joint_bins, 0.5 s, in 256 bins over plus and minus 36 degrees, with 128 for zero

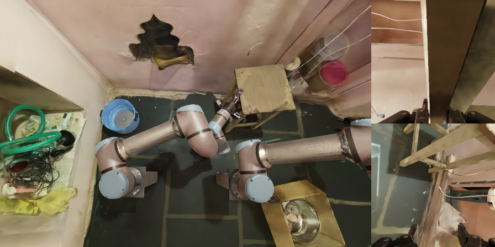R joints 5 -49 95 -128 -53 -10, 352 -904 633, 59 15 -79, 77 19 61, 61. L joints 22 -8 74 -246 -58 -90, 561 -335 621, 81 -58 1, 0 -2 -100, 24. Camera 72 -2 1626, 26 1 -97, 2 -100 -1

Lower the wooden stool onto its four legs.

122 132 123 128 128 129 175 128 128 128 128 128 128 134
